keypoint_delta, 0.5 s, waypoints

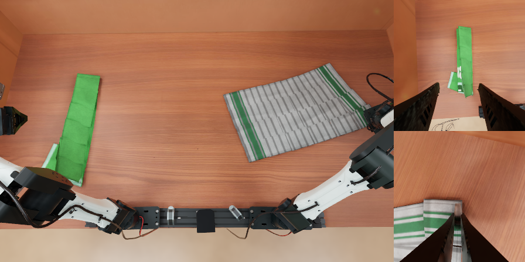R 646 868 326, 41 87 27, 35 12 -93, 12. L -501 602 243, 4 89 45, 100 -1 -7, 62. Camera 890, -1 95 32, 100 1 0

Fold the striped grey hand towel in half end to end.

R500496498495499512504502488 L500500500495500500504500500
